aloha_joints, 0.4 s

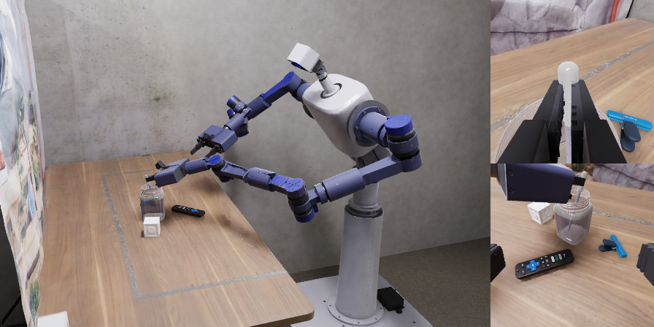R joints -16 52 51 -134 26 74 38, 625 -190 205, 81 39 -44, 43 -90 0, 82. L joints -13 100 -9 -52 -9 32 -62, 840 -102 158, 78 -52 -34, -55 -83 1, 4. Base. Head 0 55. Camera 1037 1708 871, -28 -90 -34, -95 30 0
[-0.224, 1.754, -0.155, -0.905, -0.163, 0.553, -1.090, 0.05, -0.288, 0.902, 0.888, -2.338, 0.461, 1.292, 0.669, 1.00, 0.000, 0.000, 0.000, 0.000, 0.960]

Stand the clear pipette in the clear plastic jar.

[-0.224, 1.753, -0.155, -0.905, -0.164, 0.553, -1.090, 0.54, -0.288, 0.902, 0.888, -2.338, 0.461, 1.292, 0.669, 1.00, 0.000, 0.000, 0.000, 0.001, 0.959]
